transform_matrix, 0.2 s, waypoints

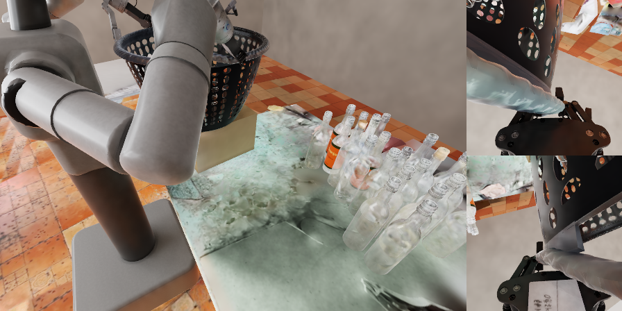R 467 -125 482, 61 46 -64, -29 89 36, 17. L 354 349 479, 76 -18 -62, -10 92 -39, 18. Camera 122 -721 692, 37 67 -65, 88 -48 2
right matrix: -0.735 -0.290 0.613 0.467 0.033 0.887 0.460 -0.125 -0.678 0.358 -0.642 0.482; gripper: 0.017
left matrix: -0.642 -0.097 0.760 0.354 -0.354 0.917 -0.182 0.349 -0.680 -0.386 -0.623 0.479; gripper: 0.018

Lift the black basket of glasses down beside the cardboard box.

right matrix: -0.741 -0.280 0.610 0.467 0.034 0.892 0.451 -0.127 -0.670 0.355 -0.652 0.482; gripper: 0.000
left matrix: -0.643 -0.098 0.759 0.353 -0.353 0.918 -0.181 0.352 -0.679 -0.385 -0.625 0.478; gripper: 0.000
